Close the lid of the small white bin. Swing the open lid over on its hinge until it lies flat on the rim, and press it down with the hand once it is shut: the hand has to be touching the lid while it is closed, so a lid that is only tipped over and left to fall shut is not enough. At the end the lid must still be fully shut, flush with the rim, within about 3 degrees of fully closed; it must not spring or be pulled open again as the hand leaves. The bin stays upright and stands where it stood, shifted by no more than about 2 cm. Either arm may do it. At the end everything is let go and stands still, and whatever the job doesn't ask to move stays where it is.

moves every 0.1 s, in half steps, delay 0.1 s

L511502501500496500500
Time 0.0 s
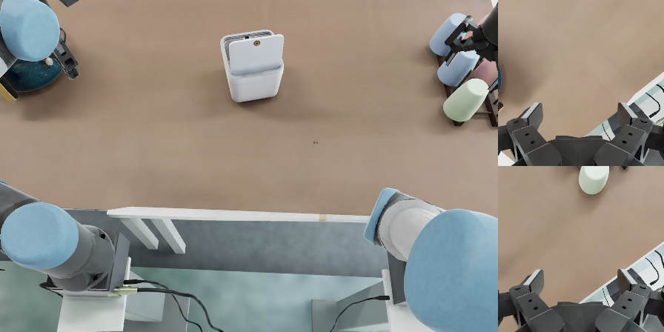C565 R608657376500600499575499434085 L404658383500600499572499431085

L522502501501494503500
L551506504501484503500
L570510506502478505500
L599516508502468505500
L614518510501466510500
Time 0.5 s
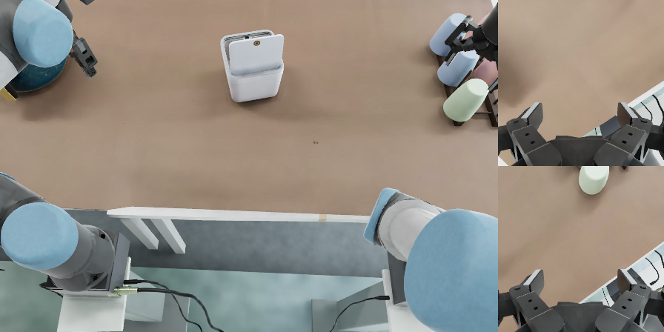C565 R608657376500600499575499434085 L415659384498600500581502441085

L627520512501462510500
L630518514501462510500
L630520514502460508500
L633520513502460508500
L632522515504460509500
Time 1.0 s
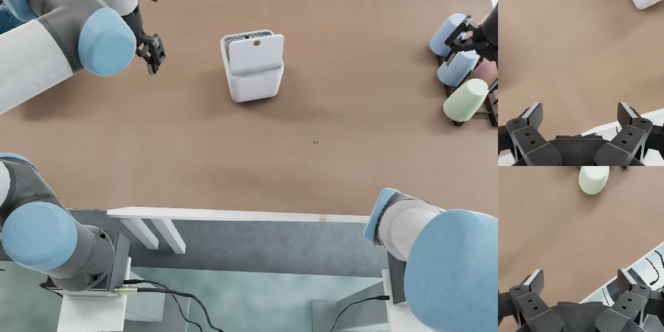C565 R608657376500600499575499434085 L444663387491600500594509468085

L634522516503462511500
L632522520503462511500
L633524521501460510500
L631524524502460508500
L630526526502460508500
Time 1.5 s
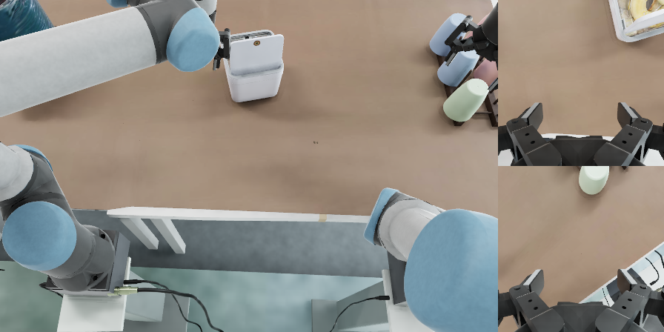C565 R608657376500600499575499434085 L475668392484599498599516499085

L612524525502466508500
L597524523501470507500
L565518516499480506500
L546514512500486504500
L519508504500494504500
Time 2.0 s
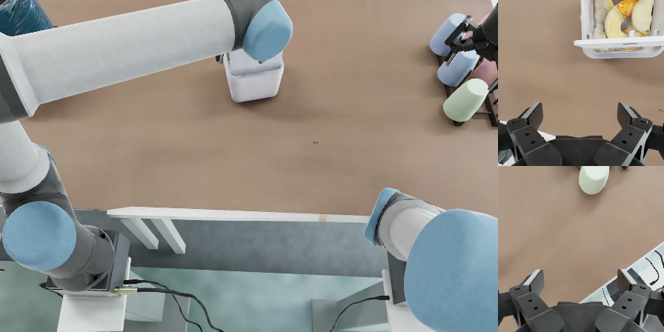C565 R608657376500600499575499434085 L495672397480598496596520519085

L506506501
L498504499
L498504499
L499504497
L498504499
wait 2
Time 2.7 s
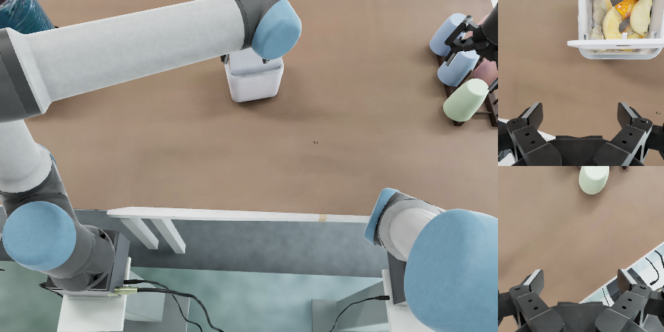C565 R608657376500600499575499434085 L496672397479598496596521520085

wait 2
L496508507
L493514517
L488522541
L483528562
L481528579
L480524583
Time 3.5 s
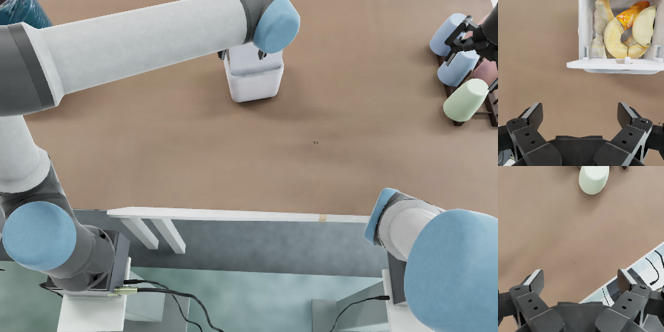C565 R608657376500600499575499434085 L493677407479598495595522520085

L481518586
L481518586
L482524584
L483528582
L486544573
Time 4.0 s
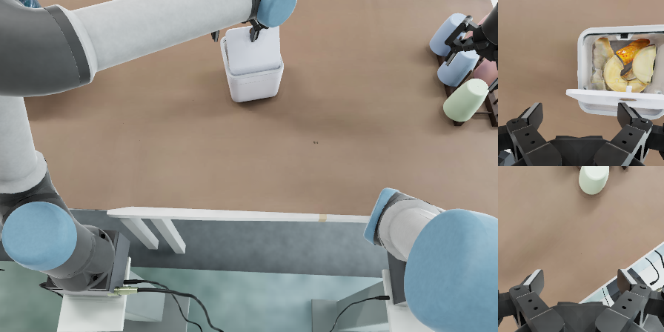C565 R608657376500600499575499434085 L488683425479598495595522520085

L489556565
L492568542
L496568528
L499554511
L500542509
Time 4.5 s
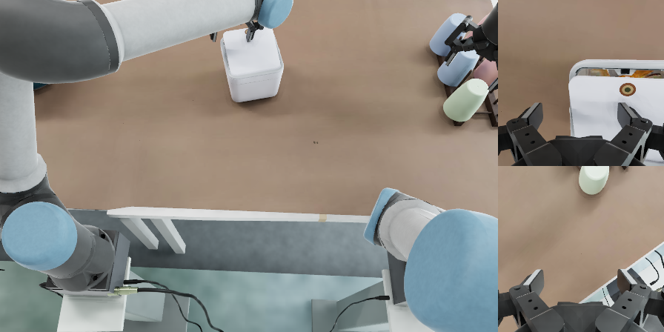C565 R608657376500600499575499434085 L487696434479598495596522520085

L498528503
L498524503
L499520502
L499518502
L499514502
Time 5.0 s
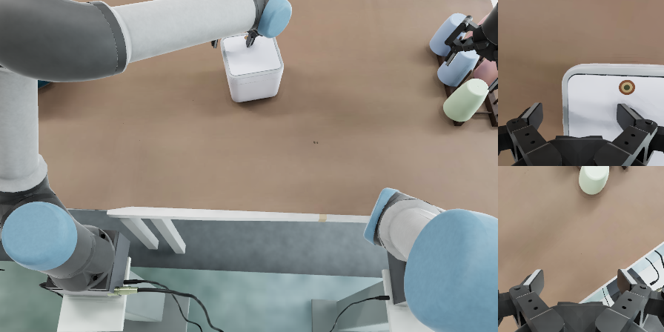C565 R608657376500600499575499434085 L487701434479598496596521520085

L499508502
L499504502
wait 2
L500492500
L500480500
L500454496
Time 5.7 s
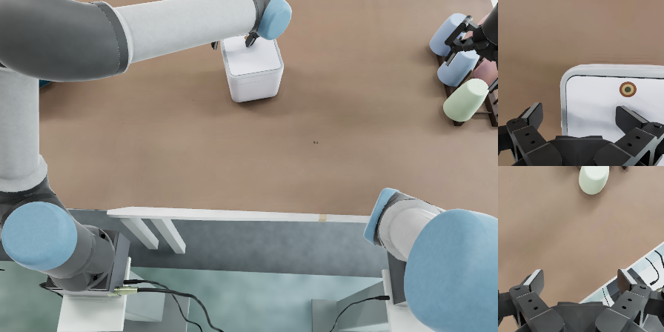C565 R608657376500600499575499434085 L486701434479598495596522520085

L502432492
L506406478
L511396469
L514392455
L515396449
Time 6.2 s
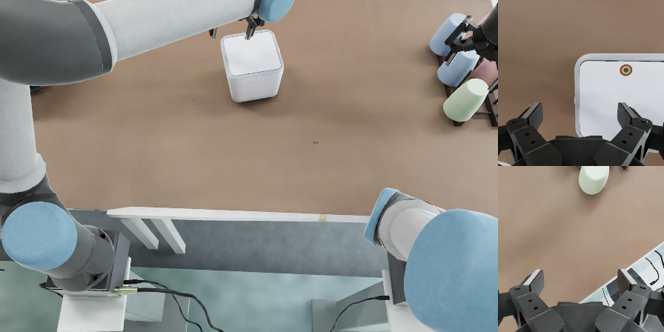C565 R608657376500600499575499434085 L487684429478597495595523520085

L514410443
L515420446
L511444460
L510458471
L506476485
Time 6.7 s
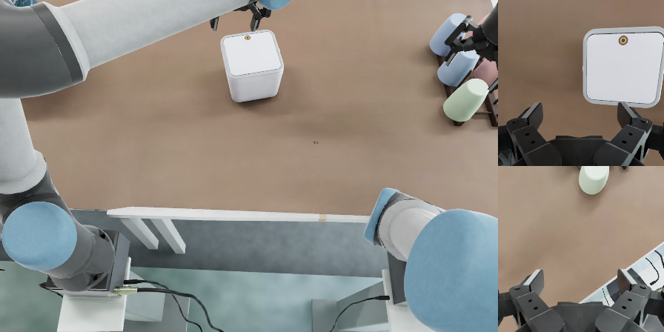C565 R608657376500600499575499434085 L489670420478597495595522520085

L505482491
L502488497
L501488498
L501492498
L500496500
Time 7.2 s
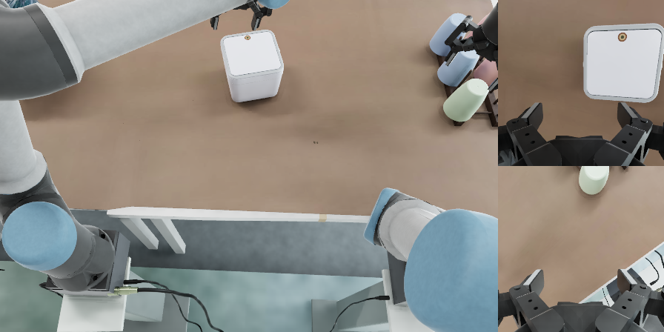C565 R608657376500600499575499434085 L490668419479598496596522520085

hold
hold
hold
hold
hold
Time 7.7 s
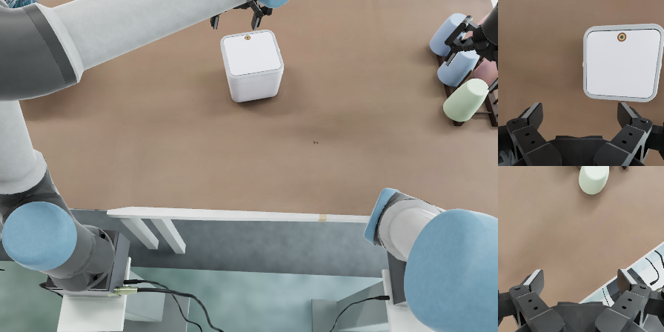C565 R608657376500600499575499434085 L490668419479598496596522520085

hold
hold
hold
hold
hold
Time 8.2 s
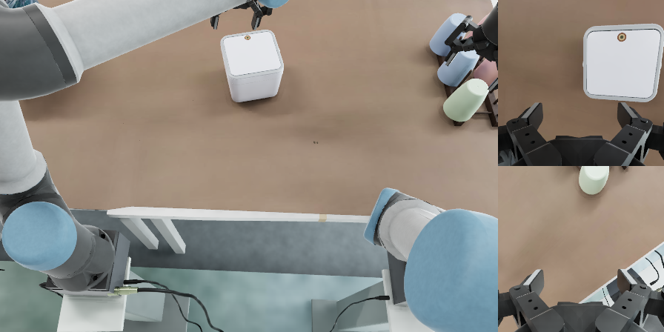C565 R608657376500600499575499434085 L490668419479598496596522520085

hold
hold
hold
hold
hold
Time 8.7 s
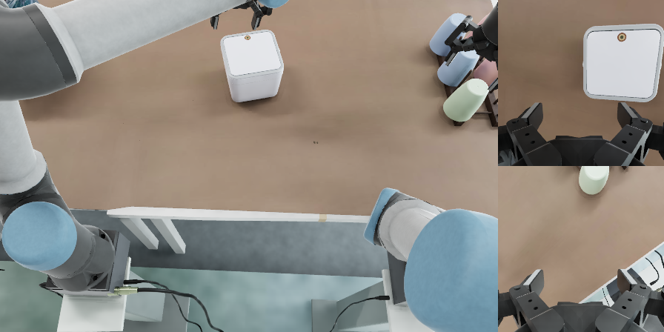C565 R608657376500600499575499434085 L490668419479598496596522520085

done
